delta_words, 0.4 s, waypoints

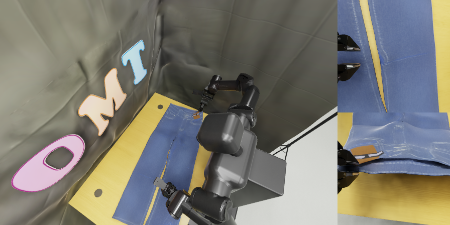R 284 1178 848, -27 92 -28, 34 36 87, 9. L -31 1216 212, -33 89 30, 52 -9 85, 21. Camera 1309, 0 82 57, 100 0 0

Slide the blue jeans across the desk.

R left 18 up 80 near 52 tipnear 14 tipleft 5 close 9 L down 51 away 12 tipnear 6 ccw 2 tipright 13 close 1
